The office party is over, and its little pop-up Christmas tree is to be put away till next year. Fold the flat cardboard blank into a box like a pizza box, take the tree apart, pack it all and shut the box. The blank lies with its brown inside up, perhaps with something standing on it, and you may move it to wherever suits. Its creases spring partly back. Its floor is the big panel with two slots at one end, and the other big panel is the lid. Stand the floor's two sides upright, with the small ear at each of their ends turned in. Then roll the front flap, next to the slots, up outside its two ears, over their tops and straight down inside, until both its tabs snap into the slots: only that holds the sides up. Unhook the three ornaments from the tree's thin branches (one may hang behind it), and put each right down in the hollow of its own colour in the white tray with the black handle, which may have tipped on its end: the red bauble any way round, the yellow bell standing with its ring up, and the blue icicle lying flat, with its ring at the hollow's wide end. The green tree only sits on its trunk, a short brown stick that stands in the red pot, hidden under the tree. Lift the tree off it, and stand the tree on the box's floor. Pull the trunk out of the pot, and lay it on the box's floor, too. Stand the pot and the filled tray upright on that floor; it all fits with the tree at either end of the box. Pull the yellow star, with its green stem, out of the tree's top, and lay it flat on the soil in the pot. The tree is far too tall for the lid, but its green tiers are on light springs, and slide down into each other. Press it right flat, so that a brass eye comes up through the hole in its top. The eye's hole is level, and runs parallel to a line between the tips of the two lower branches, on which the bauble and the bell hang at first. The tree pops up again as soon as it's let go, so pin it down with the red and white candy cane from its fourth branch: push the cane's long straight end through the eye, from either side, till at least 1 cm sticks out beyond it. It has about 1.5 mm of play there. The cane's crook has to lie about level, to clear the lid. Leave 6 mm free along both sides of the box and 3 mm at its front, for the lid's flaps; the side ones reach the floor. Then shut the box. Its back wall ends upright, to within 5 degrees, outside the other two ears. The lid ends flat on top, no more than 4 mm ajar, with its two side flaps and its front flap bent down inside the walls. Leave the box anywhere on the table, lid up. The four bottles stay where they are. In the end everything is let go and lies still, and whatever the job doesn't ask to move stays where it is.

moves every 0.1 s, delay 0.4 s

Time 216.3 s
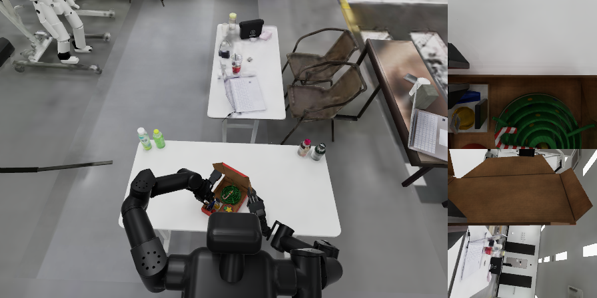C556 R535808392472487595595486526003e603772294 L481835384508599514584501446017e419732344

L498477503
L497471503
L489461506
L480454507
L472452511
L470452511502501500500
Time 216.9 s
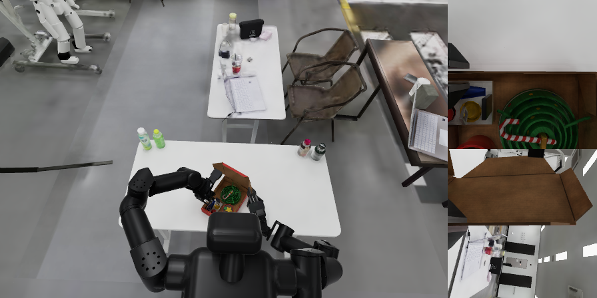C556 R535808392472487595595486526003e603772294 L482828383509599513584500446017e416728343

L476457513503509500500
L484462515504515499500
L491464516505517500500
L493464517505517500500
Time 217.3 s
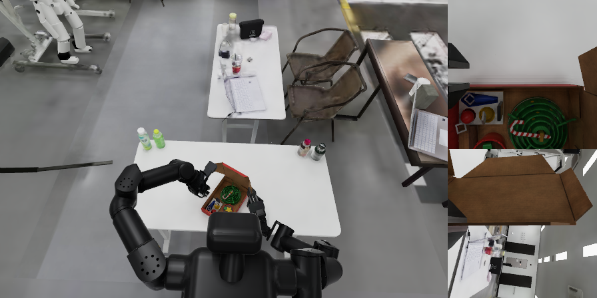C556 R535808392472487595595486526003e603772294 L472810385508599513584500445017e410719341

L497463517504518500505
L497463518505517500505
L498464518505518500505
L497465516504518500500
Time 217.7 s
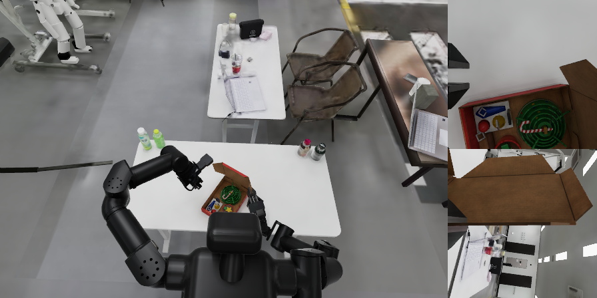C556 R535808392472487595595486526003e603772294 L468796390513598515567503426017e406711340

L497465516504517500500
L498465517505517500500
L507471519505518500500
L515477519504518500500
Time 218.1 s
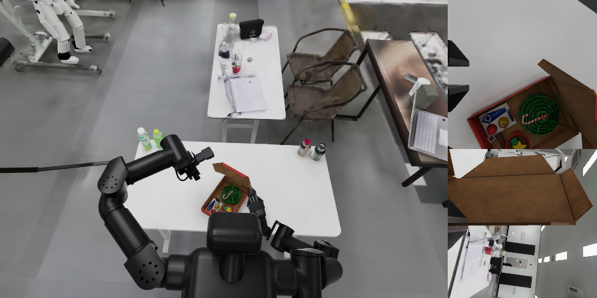C556 R535808392472487595595486526003e603772294 L467783397518597516545506411023e406703339

L522489516503516501505
L521497513503513501505
L519501508502511501500
L510501505501506500500
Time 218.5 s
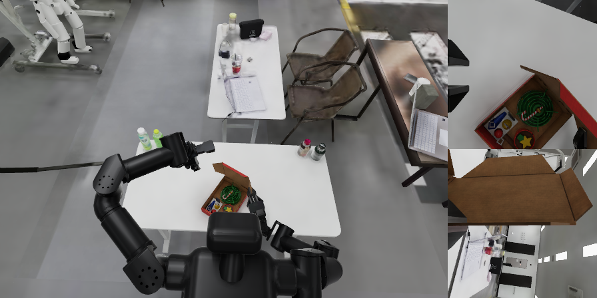C556 R535808392472487595595486526003e603772294 L471771404523596516520511403023e407696338

L509502504501504500500
L509502504502505500500
L510502503501506500500
L507502503500504500500
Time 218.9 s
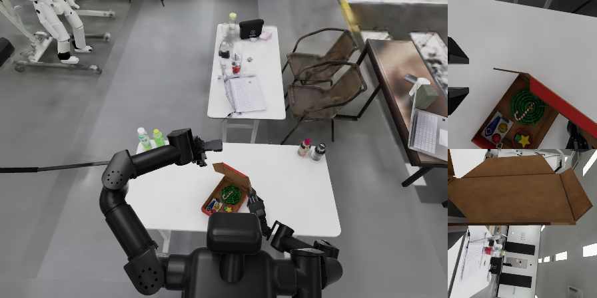C556 R535808392472487595595486526003e603772294 L479770407525596515505514401028e412694341

L506502503501504500500
L506502503501504500500
L506502503500503500500
L506502503501503501500
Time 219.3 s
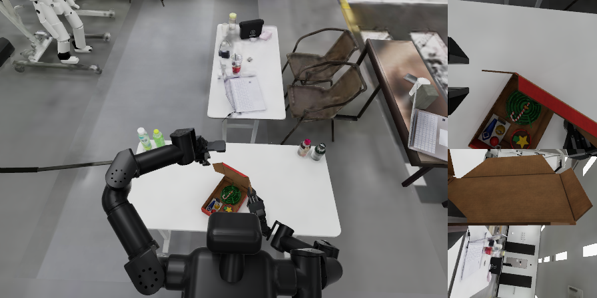C556 R535808392472487595595486526003e603772294 L482770409526595515498516401028e414694342

L503502502
hold
hold
hold
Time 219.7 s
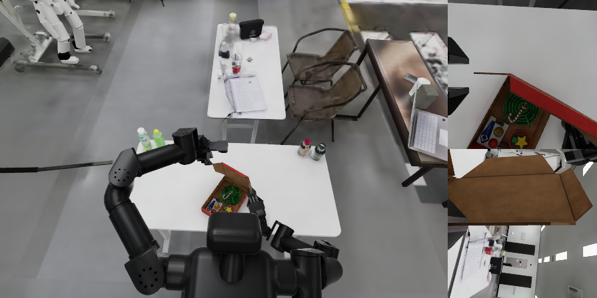C556 R535808392472487595595486526003e603772294 L485771410527595515493517402028e415694343

hold
L503510502
L505519505499501500500
L506525504
L505523503
L504516501
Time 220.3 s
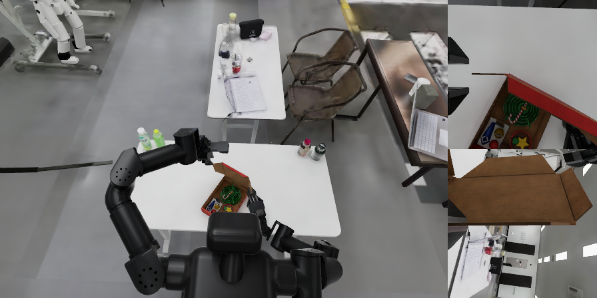C556 R535808392472487595595486526003e603772294 L485772410527595516493518402028e417695344

L503512501
L503511502
L503512501
L502510501
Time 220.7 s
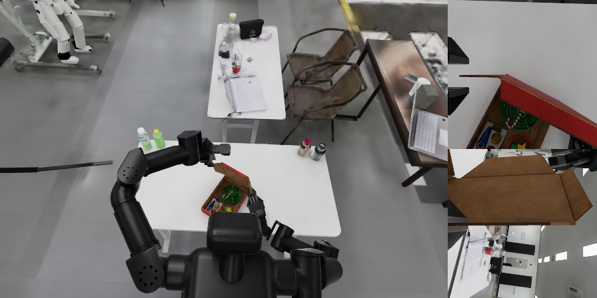C556 R535808392472487595595486526003e603772294 L488781412526595514491517402028e420699346

L501505501
L501504501
L502506501
L502508501
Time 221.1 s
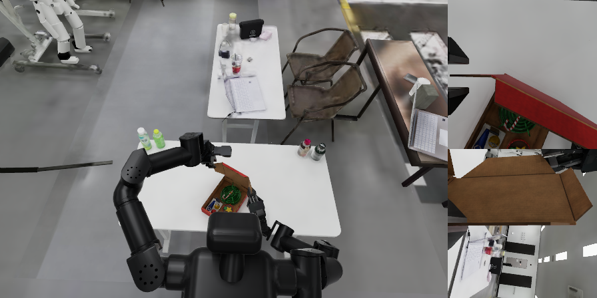C556 R535808392472487595595486526003e603772294 L489785412526595514491517402028e421701347

L502508501
L501504500500500500495
L501501500500500500495
L500500500500500500492
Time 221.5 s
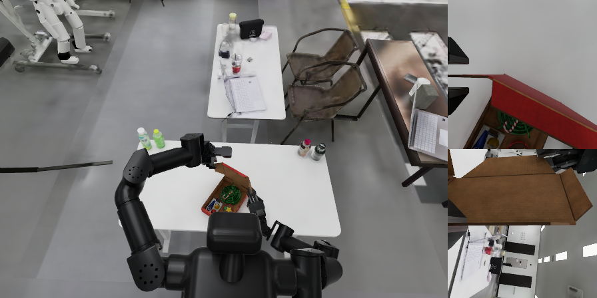C556 R535808392472487595595486526003e603772294 L489787413526595514492517402028e422702347

L500500500500500500492
L500500500500500500492
L500500500500500500492
L500500500500500500493
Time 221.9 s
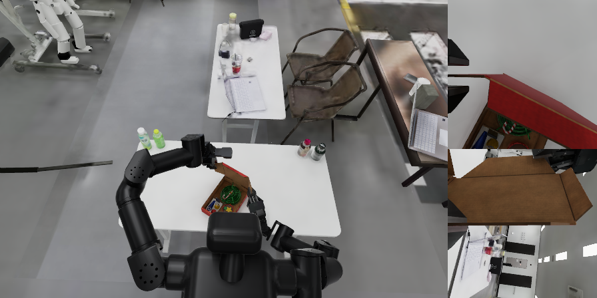C556 R535808392472487595595486526003e603772294 L490788413526595514491517402022e422703348

L500500500500500500494
L500500500500500500495
L500500500500500500495
L500500500500500500495
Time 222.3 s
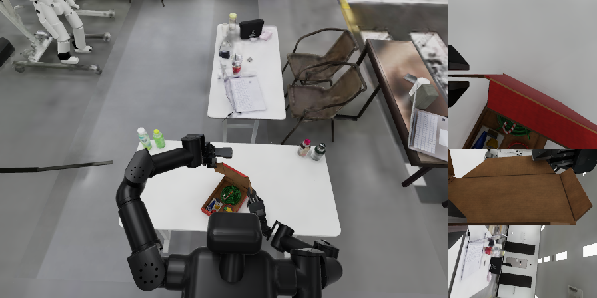C556 R535808392472487595595486526003e603772294 L490788413526595514491517402012e422703348

hold
hold
hold
L500500500500500500506
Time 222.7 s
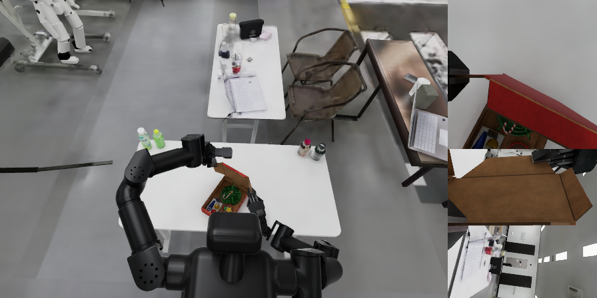C556 R535808392472487595595486526003e603772294 L490788413526595514491517402003e422703348

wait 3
R500500500500500500514 L500500497499493499500
R500500500500500500509 L500501494499485497500
R496497491500500499524 L501501493499483497500
R491494482500499499518 L501501493498483497500
R487498484500502501518 L502501494498483497500
R485502490500506501509 L502500494498483497500
R483503496500506501505 L502500494498483497500
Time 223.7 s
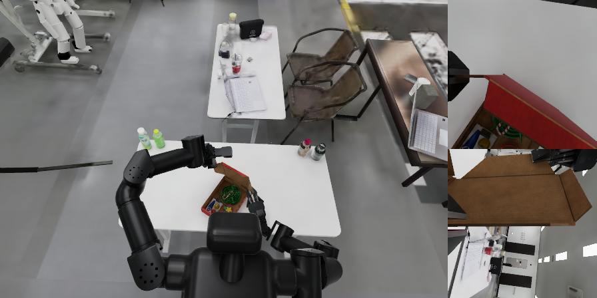C556 R534807390472487595595485526018e603772294 L490788411526595517509516402003e422704348

R485502499500505501500 L503500494498482496500
R487501503501505501500 L504500495499482496500
R487501505501505501500 L504500495499483497500
R487500507501505501500 L504500496498483497500
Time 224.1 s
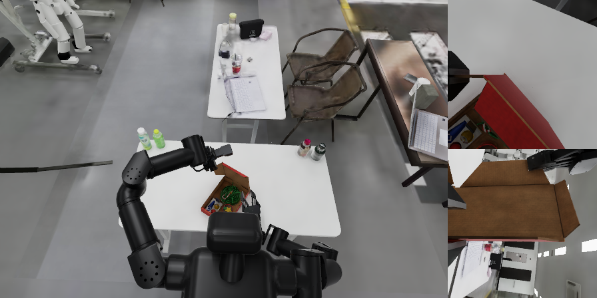C556 R529807386478486596597486521036e600774292 L490789408525595521534512407003e422708348

R488499508500505501500 L504500496498483496500
R497500497500503500500 L506500496499483496500
R505501485 L506500496499483496500
R508505475 L505500497498482497500
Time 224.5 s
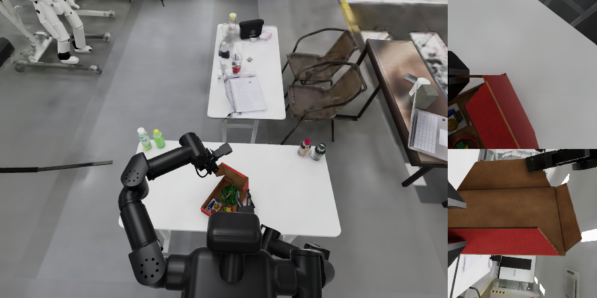C556 R524807388485485598598488513037e595777293 L491789406522594525558508419003e421713348

R506506473e507501481 L504500498498483497500
R504504482e504502485 L502501499499490498500
R505504485 L501501499499492498500
R505502486 L502500498499491498500
